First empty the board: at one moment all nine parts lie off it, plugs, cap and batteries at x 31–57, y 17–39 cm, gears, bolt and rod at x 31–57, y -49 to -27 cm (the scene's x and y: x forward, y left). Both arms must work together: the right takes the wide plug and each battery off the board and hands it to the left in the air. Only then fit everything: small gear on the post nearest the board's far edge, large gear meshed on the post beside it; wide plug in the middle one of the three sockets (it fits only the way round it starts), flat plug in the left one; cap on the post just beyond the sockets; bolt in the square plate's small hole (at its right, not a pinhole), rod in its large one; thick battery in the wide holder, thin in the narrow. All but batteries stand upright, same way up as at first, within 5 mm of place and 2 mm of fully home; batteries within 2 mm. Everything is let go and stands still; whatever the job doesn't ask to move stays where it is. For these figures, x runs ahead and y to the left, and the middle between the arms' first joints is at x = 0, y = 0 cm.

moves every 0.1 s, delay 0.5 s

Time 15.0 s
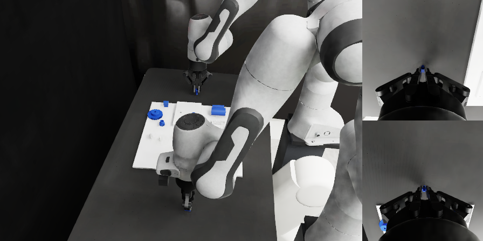C540 R518714557501600500599499487012e582567515 L503714402500600501513499599009e569562380

R501504499
R501504500
R500505500
R500505500
R500504500500500500520
R500503500500500500520
R500502500500500500520
R499501501500500500512
hold
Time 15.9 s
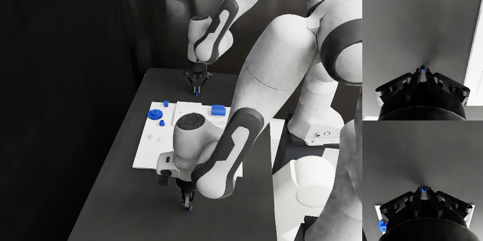C540 R518715557501600500599499487012e582567515 L503714402500600501513499599009e569562379

hold
hold
hold
hold
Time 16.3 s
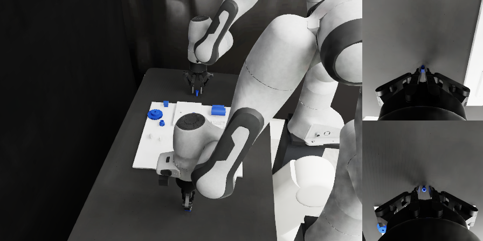C540 R518715557501600500599499487032e582567515 L503714402500600501513499599009e569562379

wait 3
R499490500
R499480500
R500466500
R502453499
R502448482
R503447465
R504461451
R507477443
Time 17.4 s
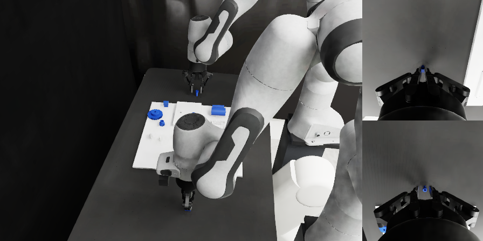C540 R517713557500600500599500487032e583566515 L503714402500600501512499599009e569562380

R510490441501501497500
R513496457501501497500
R512497461502501497500
R510496461502501498500
